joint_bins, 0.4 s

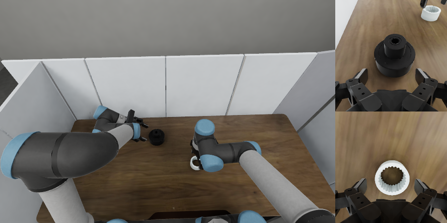R joints -178 -105 136 -122 -90 77, 322 -106 52, 0 0 -100, -97 -26 0, 85. L joints -184 -70 117 -135 -140 92, 504 163 51, -7 -77 -64, -100 9 0, 85. Camera -84 60 912, 66 -3 -75, -6 -100 -1

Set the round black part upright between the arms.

127 131 132 121 128 127 255 125 130 132 118 128 123 255
